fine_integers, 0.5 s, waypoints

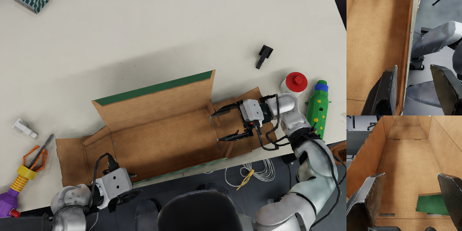R 256 -123 84, -2 98 -22, 100 2 0, 57. L 163 109 107, 8 -74 -67, -99 -15 5, 35. Camera 76 37 933, 27 -6 -96, -23 -97 0
25590,-12347,8351,-13548,-13780,-10812,5742,16329,10865,10704,18740,-15734,7864,3531

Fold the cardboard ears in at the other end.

25463,-12470,8077,-13738,-13707,-10604,5688,16178,18714,10781,21811,-12421,9688,0
